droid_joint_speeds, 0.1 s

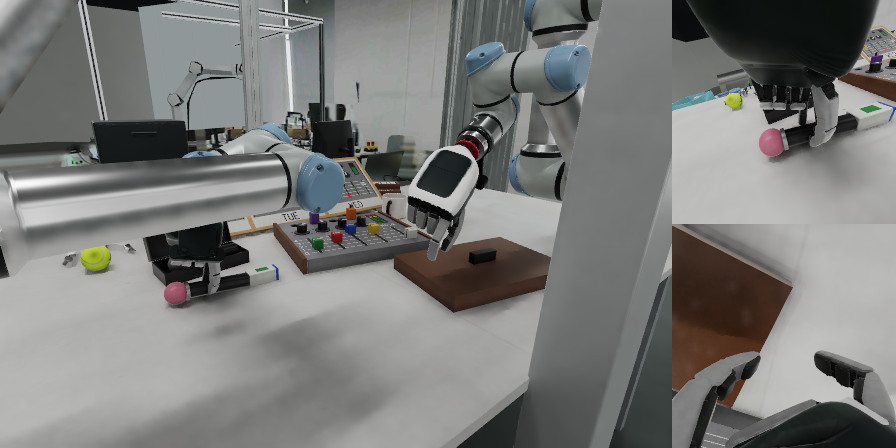R joints 1 -51 133 -246 -98 188, 83 -4 121, 14 3 -99, -25 97 0, 48, tips 29 100 208, 31 161 208, 11 102 144, -14 105 142, -31 108 141. L joints -9 -98 -126 66 40 85, 390 381 24, 0 3 -100, 100 -5 0, 46, tips -31 93 214, -34 151 214, -14 98 148, 10 103 143, 26 109 141. Camera -361 557 398, 78 -54 -31, -57 -82 0

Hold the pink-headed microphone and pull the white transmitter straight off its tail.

[0.00, 0.00, 0.00, 0.00, 0.00, 0.00, 0.43, 0.000, 0.000, 0.000, 0.000, 0.000, 0.000, 0.000, 0.000, 0.000, 0.000, 0.000, 0.000, 0.000, 0.000, 0.000, -0.03, 0.03, -0.01, -0.05, 0.06, -0.01, 0.91, 0.010, 0.035, -0.016, 0.021, -0.112, -0.029, 0.000, 0.000, 0.000, 0.000, 0.000, 0.000, 0.000, 0.000, 0.000]
